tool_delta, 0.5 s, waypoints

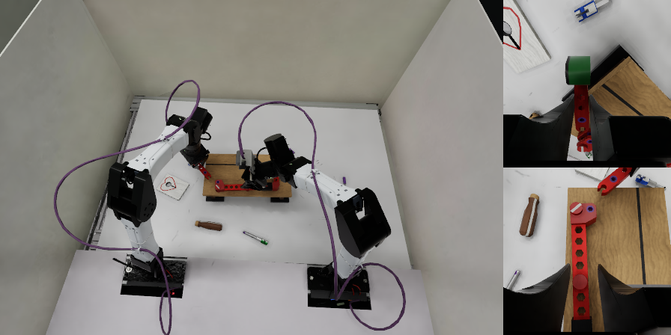R -28 856 401, -86 51 1, 1 -1 100, 34. L -196 877 480, -18 96 20, 75 1 66, 17. Camera 984, 0 88 47, 100 0 0

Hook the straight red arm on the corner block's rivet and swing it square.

R499494509504502498499 L500501498499500499485
